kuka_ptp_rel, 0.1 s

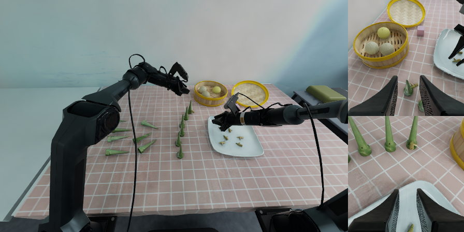R joints -1 104 -48 -84 -35 45, 406 -180 65, 55 55 -63, 75 -66 8, 22. L joints -18 130 -120 -57 55 82, 509 -27 184, 27 -79 -55, -96 -27 -8, 29. Camera 10 49 515, 69 -3 -72, -4 -100 0

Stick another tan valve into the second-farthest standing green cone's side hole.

R: PTP_REL {A1 -2.15, A2 -1.82, A3 2.68, A4 -0.56, A5 -1.05, A6 -1.80}
R: GRIP(22.7)
L: PTP_REL {A1 0.30, A2 -1.49, A3 1.61, A4 0.85, A5 0.86, A6 0.57}
L: GRIP(30.0)
